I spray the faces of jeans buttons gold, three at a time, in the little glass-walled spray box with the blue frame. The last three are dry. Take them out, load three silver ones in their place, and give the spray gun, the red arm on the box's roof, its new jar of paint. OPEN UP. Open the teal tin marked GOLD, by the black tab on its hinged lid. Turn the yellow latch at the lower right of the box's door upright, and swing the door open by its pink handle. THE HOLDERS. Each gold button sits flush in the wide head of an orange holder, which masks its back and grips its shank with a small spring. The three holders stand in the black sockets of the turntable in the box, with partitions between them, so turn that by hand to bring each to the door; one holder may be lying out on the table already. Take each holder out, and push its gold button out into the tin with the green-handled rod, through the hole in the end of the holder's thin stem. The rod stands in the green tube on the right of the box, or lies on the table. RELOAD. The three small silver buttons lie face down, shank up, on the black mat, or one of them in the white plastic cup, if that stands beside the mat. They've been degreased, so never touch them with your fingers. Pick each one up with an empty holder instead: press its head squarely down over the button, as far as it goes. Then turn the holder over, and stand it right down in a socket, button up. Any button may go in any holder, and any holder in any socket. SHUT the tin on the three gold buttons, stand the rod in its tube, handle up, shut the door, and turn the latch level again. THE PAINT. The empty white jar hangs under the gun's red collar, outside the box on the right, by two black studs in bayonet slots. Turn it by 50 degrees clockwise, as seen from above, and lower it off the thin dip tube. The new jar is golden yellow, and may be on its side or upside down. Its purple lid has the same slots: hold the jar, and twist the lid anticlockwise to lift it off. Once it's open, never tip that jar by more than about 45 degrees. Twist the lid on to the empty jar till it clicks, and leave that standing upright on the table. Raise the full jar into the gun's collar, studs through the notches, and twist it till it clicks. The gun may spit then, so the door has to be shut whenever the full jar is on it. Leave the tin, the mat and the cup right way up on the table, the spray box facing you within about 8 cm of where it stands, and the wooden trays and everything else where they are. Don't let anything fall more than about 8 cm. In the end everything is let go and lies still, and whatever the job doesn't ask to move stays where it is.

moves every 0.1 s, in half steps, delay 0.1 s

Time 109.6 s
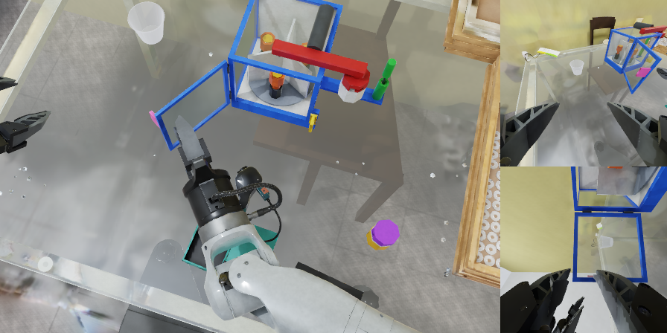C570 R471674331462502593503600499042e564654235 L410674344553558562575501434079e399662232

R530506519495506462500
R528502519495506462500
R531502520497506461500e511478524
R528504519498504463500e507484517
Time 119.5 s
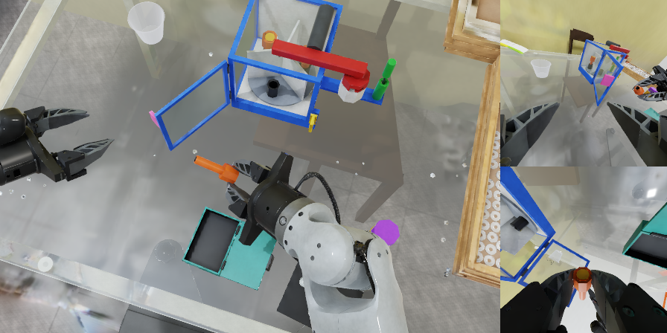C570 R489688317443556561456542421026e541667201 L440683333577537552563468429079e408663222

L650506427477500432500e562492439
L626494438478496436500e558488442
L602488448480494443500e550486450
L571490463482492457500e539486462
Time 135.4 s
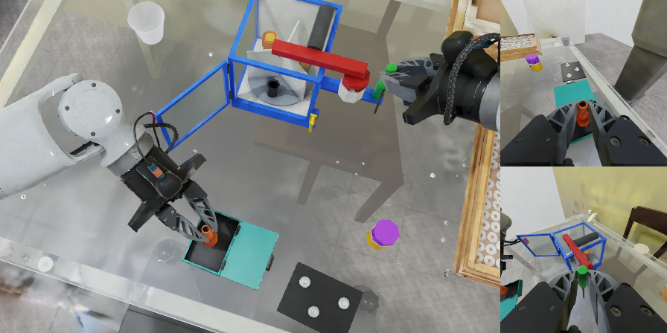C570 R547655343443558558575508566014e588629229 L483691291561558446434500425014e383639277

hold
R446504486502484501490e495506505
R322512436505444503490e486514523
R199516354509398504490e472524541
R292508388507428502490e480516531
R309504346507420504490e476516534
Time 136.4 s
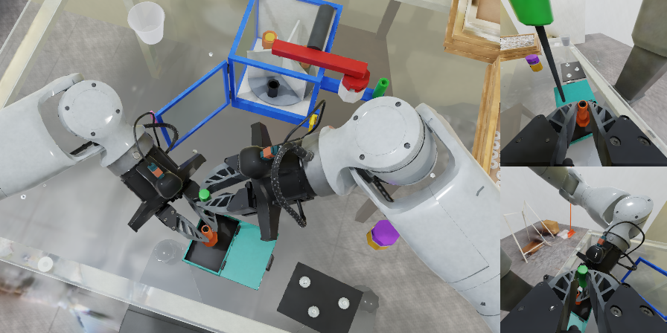C570 R481658296415553492492502600014e581635238 L483691291561558446434500425014e383639277

R486498479502492499490
hold
hold
hold
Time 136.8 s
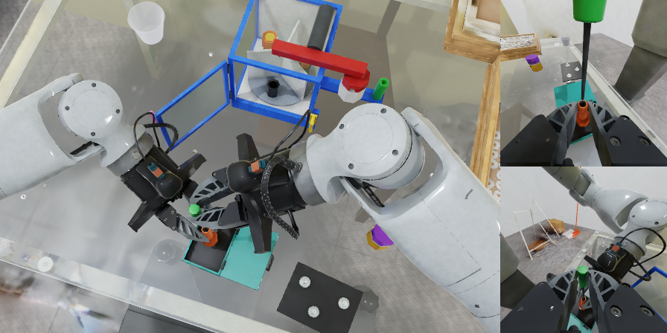C570 R479658292416553488486501599014e581635239 L483691291561558446434500425014e383639277

hold
R501504504498500501490
R501508504497500503490
R501506502
R499506498497498503490
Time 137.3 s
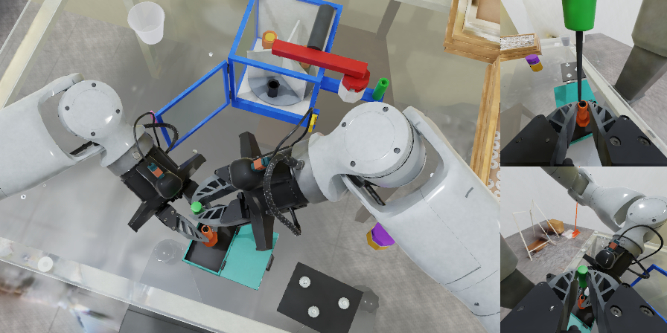C570 R479659293415552488487501599014e581635239 L483691291561558446434500425014e383639277

R500508500495498504490
R500506500
R498506499
R497508497
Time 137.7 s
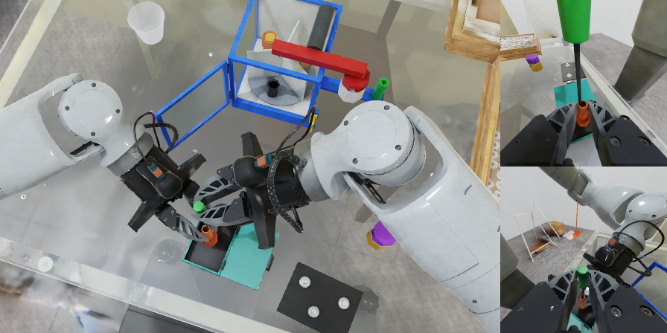C570 R480660293415551486486503599014e580635239 L483691291561558446434500425014e383639277

R497512497
R498514499
R498508501
R498508501
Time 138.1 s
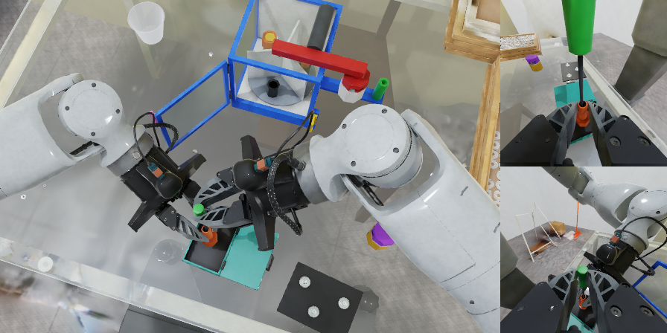C570 R480662293415550486486504599014e580636239 L483691291561558446434500425014e383639277

R500510500
R500508500
R498504501
hold
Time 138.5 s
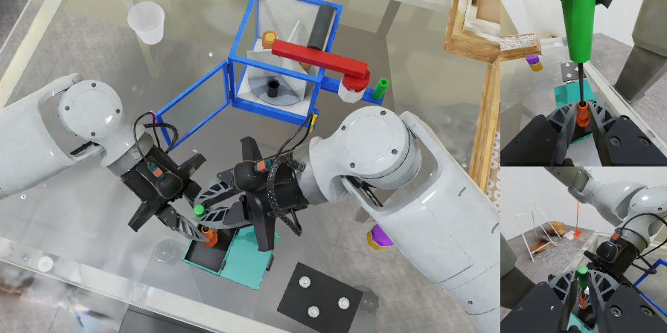C570 R480663293415550486486504599014e580636239 L483691291561558446434500425014e383639277

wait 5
R499520498
R499540498
R499552498
R499550498
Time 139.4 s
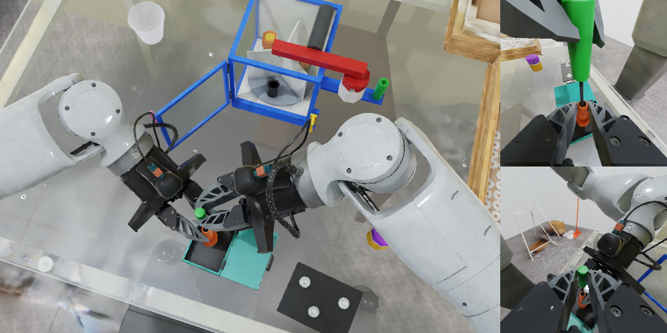C570 R479669293415550486486503599014e579638238 L483691291561558446434500425014e383639277

R499546498
R499540498
R499530498
R499524498
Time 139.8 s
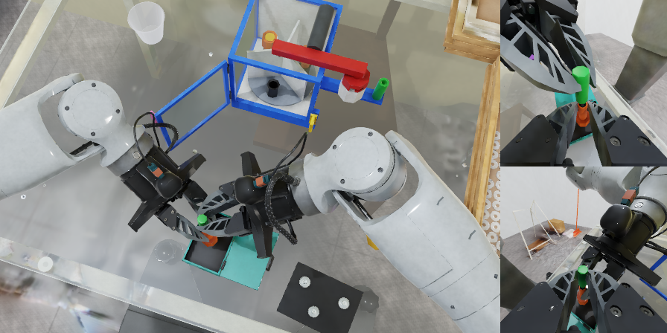C570 R479677293415550486486503599014e578640237 L483691291561558446434500425014e383639277

R499514498
R499508498
R500466500
R500426500
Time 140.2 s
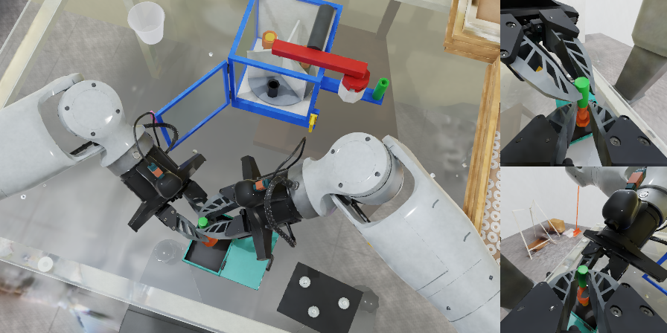C570 R479679292415550486486504599014e578640237 L483691291561558446434500425014e383639277

R501402502
R501404502
R501420502
R502434501
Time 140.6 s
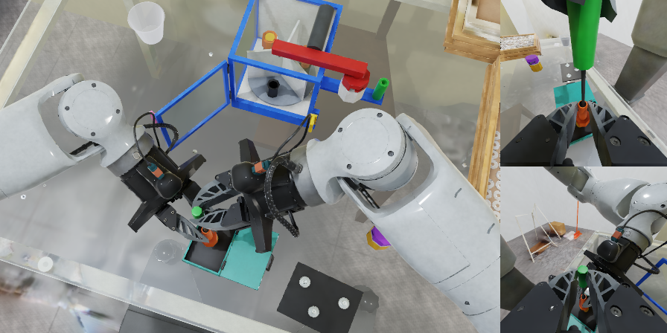C570 R479662292415550486486504599014e580637239 L483691291561558446433500425014e383639277

R505464503
R503486503
hold
hold
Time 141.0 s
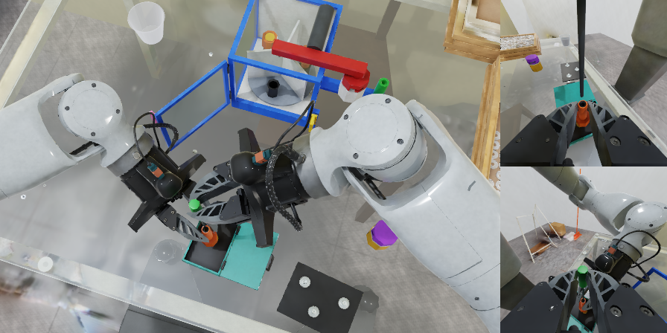C570 R479656293415550486486504599014e581634239 L483691291561558446434500425014e383639277

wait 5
R558508567497532497490e515492479
R717524695490596486490e543474440
R691524660492580486490e536476450
R777516651491596484490e539466439
R688508591493564490490e524480460
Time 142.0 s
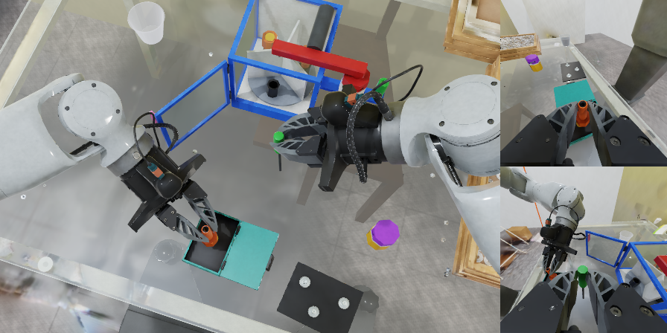C570 R512659321422557525535508593014e586630232 L483691291561558446434500425014e383639277

R699504566495558489490e522476461
R590502525497528497490e509490481
R551502513499514496490
hold
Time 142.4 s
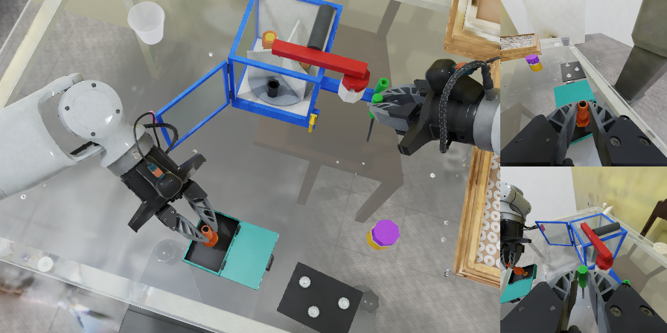C570 R543659333437562547565507576014e590627225 L483691291561558446434500425014e383639277

R498502499
R498504499
R498504499
R498504499
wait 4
R509502524504506501490e494510508
R530506579513522503490e478532527
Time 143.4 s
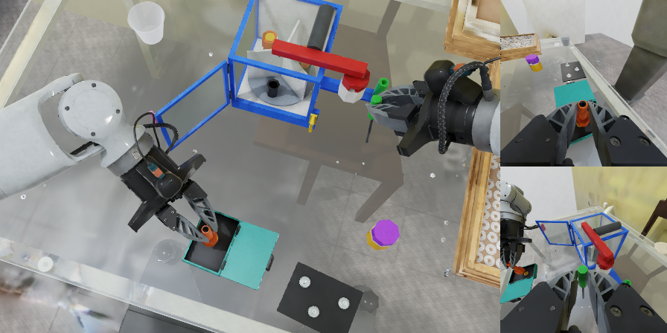C570 R543660333438562547565507576014e589628226 L483691291561558446434500425014e383639277

R557514629523542506490e459554545
R571528642522550511490e443566549
R566542616513548511490e440560546
R545536571507534510490e456540529
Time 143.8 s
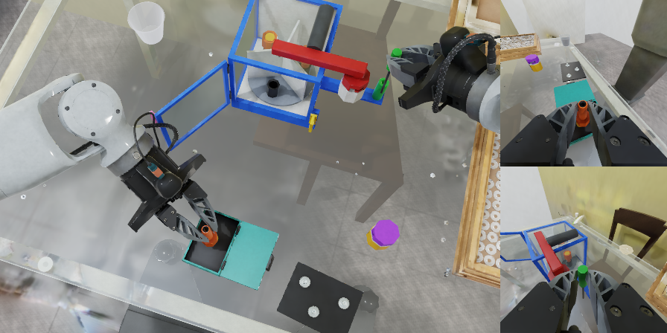C570 R555664357453553571584500555014e582636233 L483691291561558446434500425014e383639277

R516518527504514505490e480518512
R508504506
R502496501
R502496501
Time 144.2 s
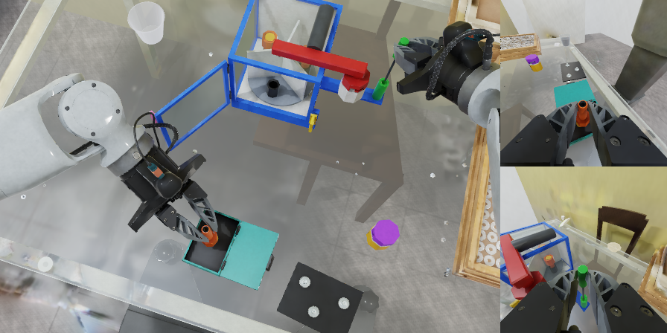C570 R558668363459550577589502546014e577641236 L483691291561558446434500425014e383639277

R502496501
R502496501
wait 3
R501504502
R501510502
R500520500
R499526498
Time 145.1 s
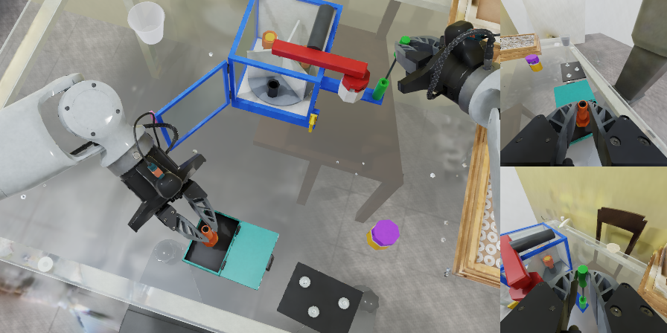C570 R559668364460549577589501546014e577641236 L483691291561558446434500425014e383639277

R498540499
R498552499
R497560497
R499560496
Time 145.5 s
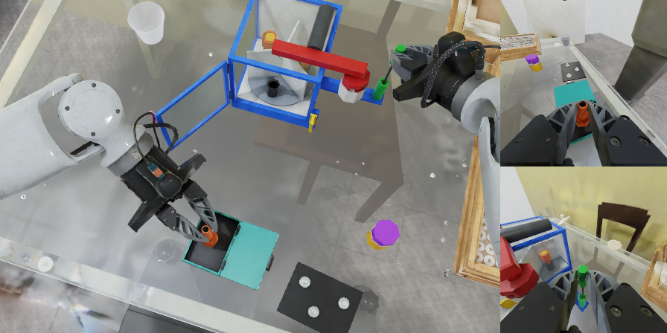C570 R559676364460549577589501546014e576643236 L483691291561558446434500425014e383639277

R498538499
R498524499
R498514499
R498512499498498501528
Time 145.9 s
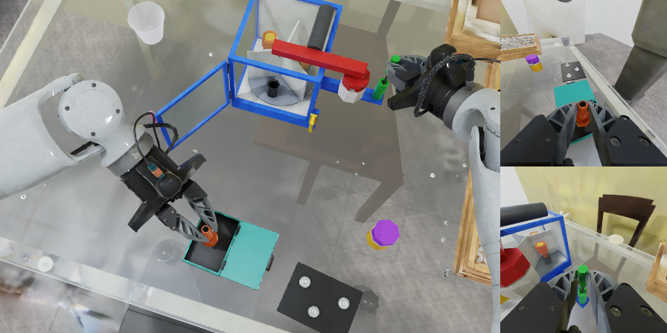C570 R559682364460549577589502545014e574644237 L483691291561558446434500425014e383639277

R498508499498498501528
R498502499500500500522
R498502499500500500505
hold
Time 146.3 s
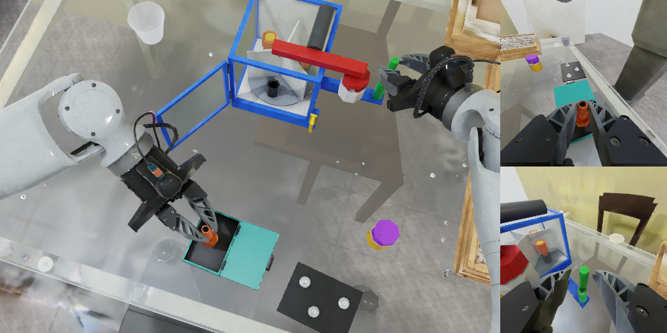C570 R558683364459549577589502546040e574644237 L483691291561558446434500425014e383639277

hold
hold
R512476476
R524454454
R524466466
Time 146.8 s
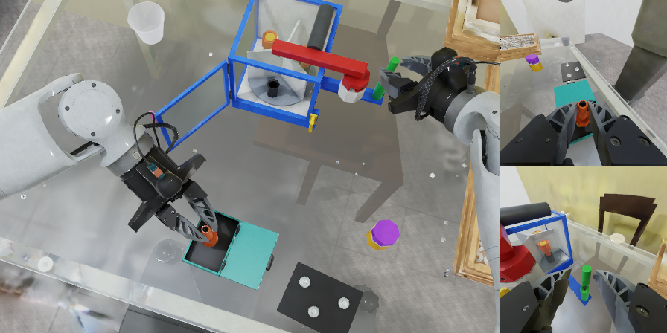C570 R559680361459549577589502546040e575644235 L483691291561558446434500425014e383639277

R509492487
R499502496
hold
hold
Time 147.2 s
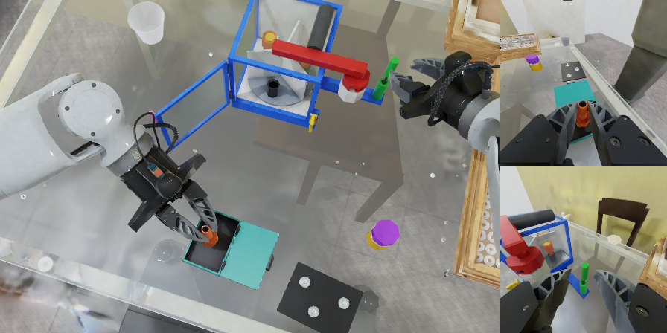C570 R561677358459549577589502546040e578643231 L483691291561558446434500425014e383639277

hold
L546490479504512493490e525516514
L625466436515532479490e572536542
L645454416518538476490e586536548
L577470447509522487490e549516528
L517492487501506498490
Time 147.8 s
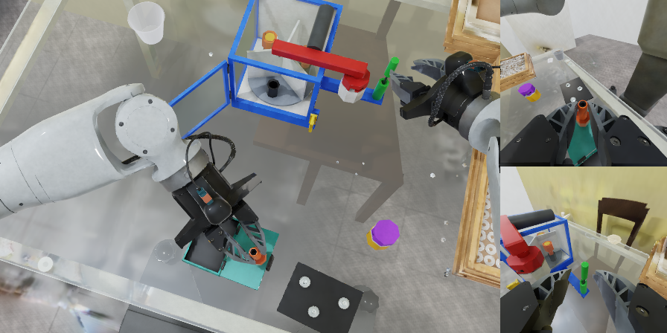C570 R561677358459549577589502546040e578643231 L502685281557556440422514439014e394644283

hold
hold
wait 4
L510498493498502499490e510502506
L543496482493506498490e537506521
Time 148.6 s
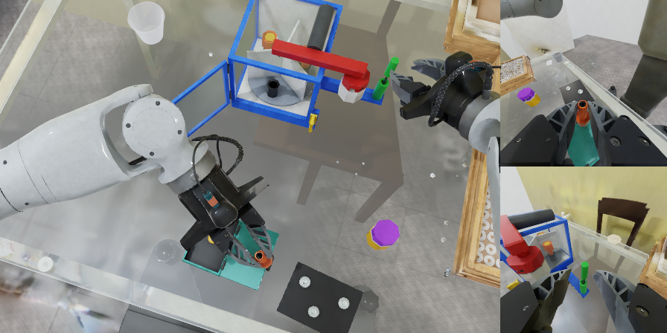C570 R561677358459549577589502546040e578643231 L504685280557556439422514440014e397645285

L580492465487514497490e576508541
L604490448485522498490e610502558
L610494440490528503490e630484565
L603504438499530511490e643466564
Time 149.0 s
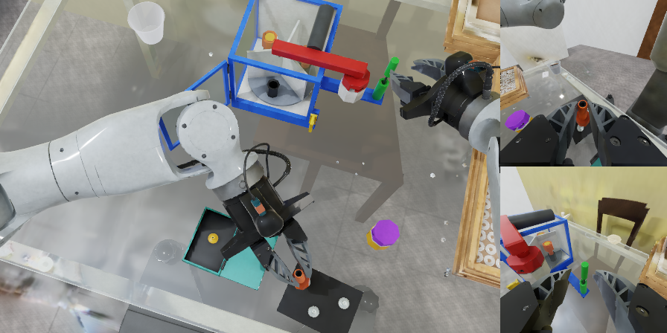C570 R561677358459549577589502546040e578643231 L520683271550549428415510448014e412645292

L586514445506530515490e642448554
L565524459511526518490e627440539
L544526479515520517490e600446524
L526520495513512511490e561462512
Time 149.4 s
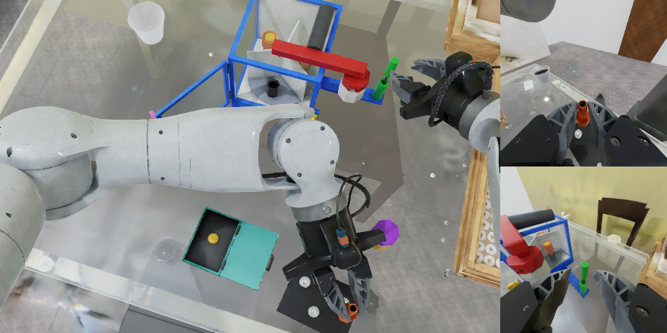C570 R561677358459549577589502546040e578643231 L537685260530555422406502466014e438637302

L509510502505504505490e524484506
L501504502
hold
hold
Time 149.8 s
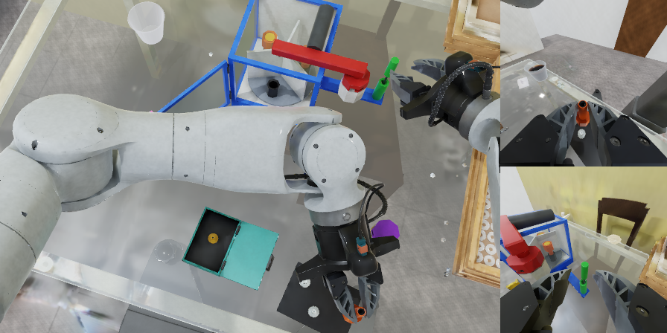C570 R561677358459549577589502546040e578643231 L538687259525559423405500469014e444633303

hold
L499512511e502502499
L495534528e505506495
L493542533e507508494
L494526516e503506495
L499508502
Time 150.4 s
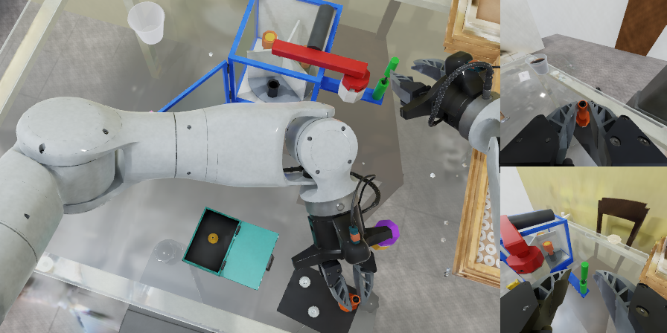C570 R561677358459549577589502546040e578643231 L538692264526559423405500469014e445633303

hold
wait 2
L499506496
L499510496
L499512498
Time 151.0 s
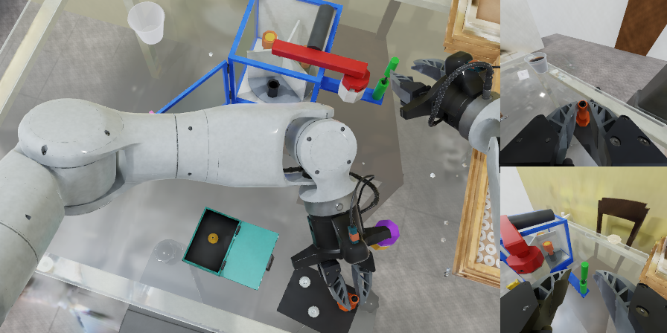C570 R561677358459549577589502546040e578643231 L538693264525559423405500469014e445634302

L500512500
L500512500e505492505
L500512500e505490505
L499508502
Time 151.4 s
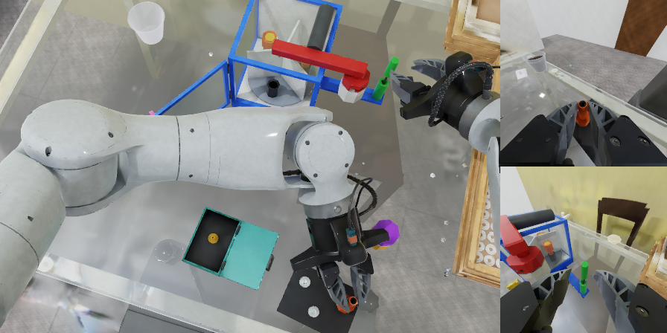C570 R561677358459549577589502546040e578643231 L538695264525558423405500469014e446634302

L501506502
L501506502502500501490
L499506502
L497508503
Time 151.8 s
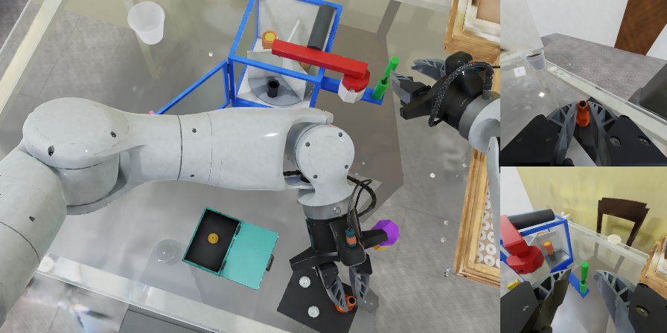C570 R561677358459549577589502546040e578643231 L537696264525559423405500469014e446633303

L497510503
L497510505502498501490
L495512505e502488506
L491516507504498505490e502486508
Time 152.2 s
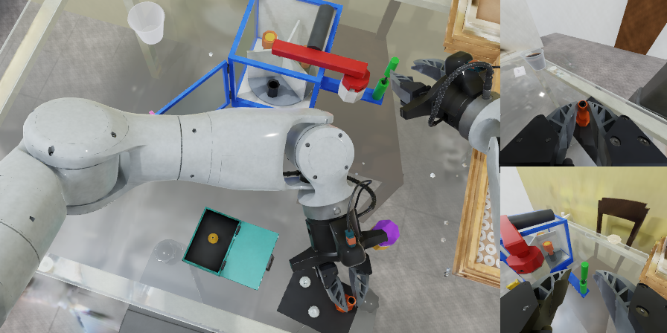C570 R561677358459549577589502546040e578643231 L537697264525559423405500469014e446633303

L490516507504500505490
L488518508504500505490
L486522508504500507490
L486522508504500507490
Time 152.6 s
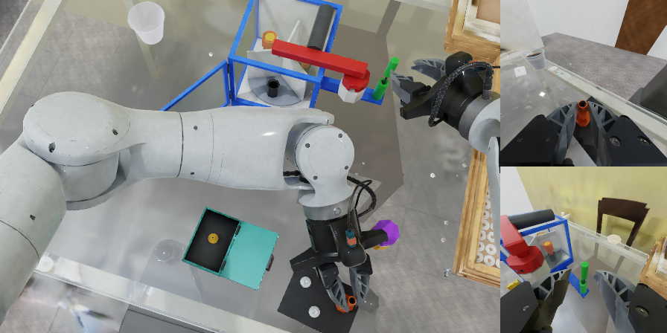C570 R561677358459549577589502546040e578643231 L538697264525559423405500469014e447631303

L500500500500500500490
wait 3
L498490501
L498478501
L502458501
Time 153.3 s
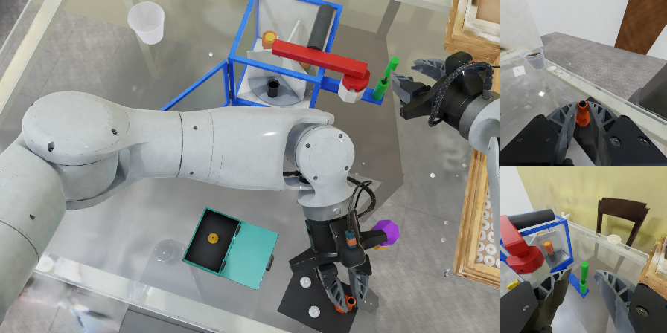C570 R561677358459549577589502546040e578643231 L537696264525560424405499469014e446631304

L503442503
L503460503
L502484501
hold
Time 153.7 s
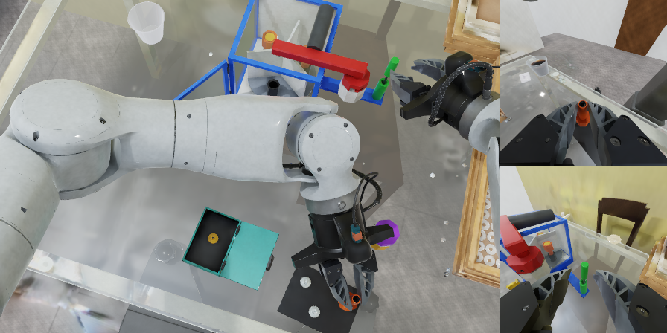C570 R561677358459549577589502546040e578643231 L537689264525560424405500469014e445628306

hold
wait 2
L504500501501498498490e498502499
L513506503501496489490e490516494
L525514501502492477490e478534488
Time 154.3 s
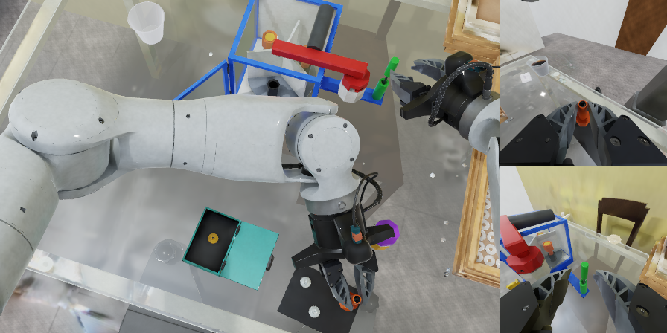C570 R561677358459549577589502546040e578643231 L538689264526560424405502468014e444629305

L535518498501486466490e465550479
L542514501501480460490e454562469
L543508506503476453490e443570460
L537500514504472447490e433574448
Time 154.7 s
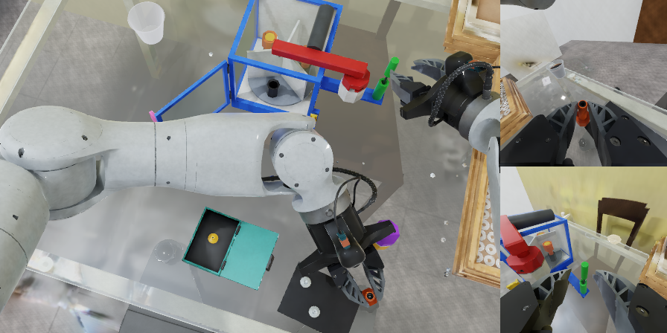C570 R561677358459549577589502546040e578643231 L546692266549553431413527458014e437639300

L525492522505468445490e426572438
L508484529506466446490e420568429
L488476532506466448490e418558421
L467472532509468452490e416548416
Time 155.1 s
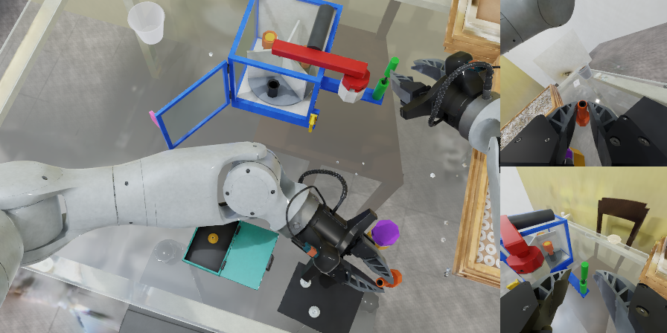C570 R561677358459549577589502546040e578643231 L550690273580531449442560445014e422652288

L447472527512470455490e417536413
L434472516511476459490e420524416
L426476504511482466490e428512423
L426476496511486472490e434502429
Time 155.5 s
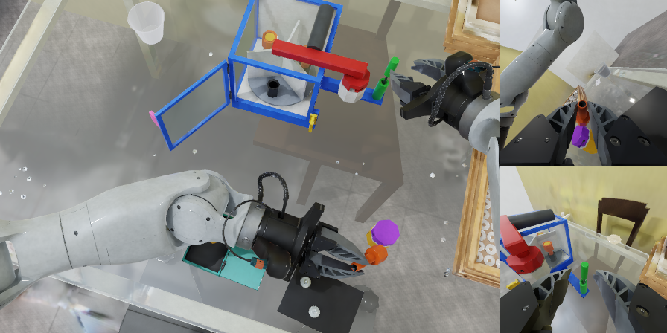C570 R561677358459549577589502546040e578643231 L539684278594508468475579444014e406658272

L430480488509490479490e443496439
L439482484508494483490e453492451
L454488484505496488490e467492464
L474492489502498493490e481496478
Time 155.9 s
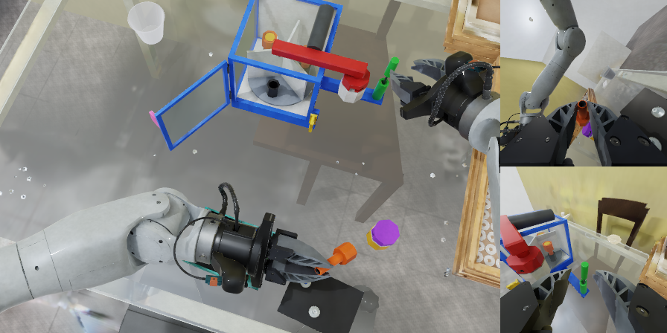C570 R561677358459549577589502546040e578643231 L526680276596496474490586449014e395658261

L490496494e493498490
L498496499
hold
hold
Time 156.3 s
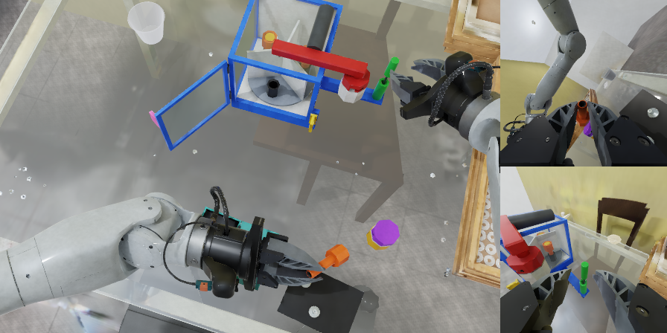C570 R561677358459549577589502546040e578643231 L524679275596494474492586450014e393657259

hold
L499500502e499500498
L498500515506494498490e498502494
L497500534510486497490e499502488
L495496549513480496490e499504482
L491492565519476495490e500504477
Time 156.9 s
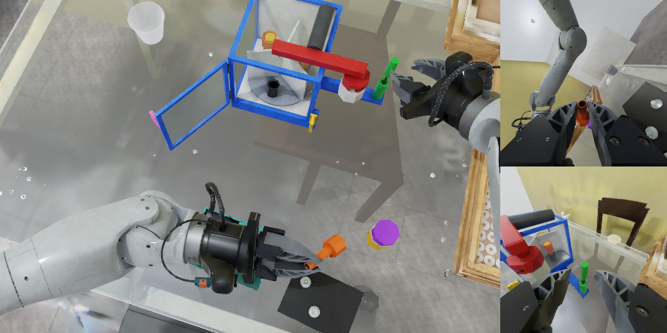C570 R561677358459549577589502546040e578643231 L524679279597494478495588453014e393657258

L484490577523472494490e499506473
L472488587527468494490e497504468
L460488592532464495490e495504462
L447484594536462494490e494502458
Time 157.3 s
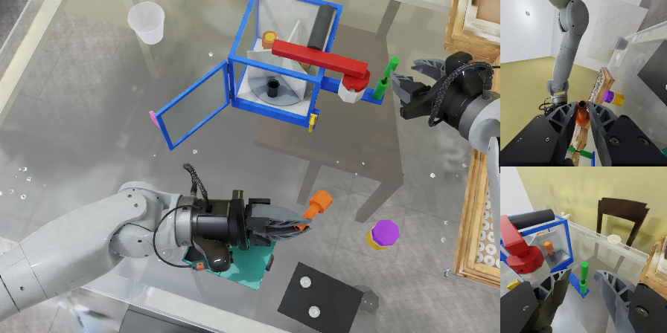C570 R561677358459549577589502546040e578643231 L519677296600492499507596473014e392658252

L436484589538462495490e496502455
L425484581543464498490e495500454
L416482571546468502490e495498454
L409484559547470503490e493496452
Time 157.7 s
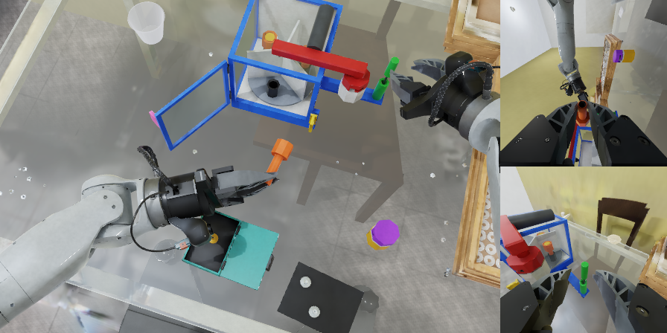C570 R561677358459549577589502546040e578643231 L508674311598488518512599502014e391658244

L404488544548472507490e492492450
L406494527547478512490e492490450
L408498511546484514490e493490452
L410506498544488517490e493488454
